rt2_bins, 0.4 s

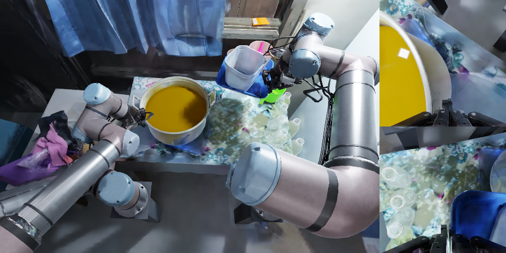R 402 -286 298, 5 15 -99, 30 94 16, 5. L 304 265 163, 18 -27 -95, -56 76 -32, 0. Camera -163 18 969, 50 3 -87, 2 -100 -2

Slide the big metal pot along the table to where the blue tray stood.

0 128 128 128 128 128 128 255 128 128 129 128 128 128 254
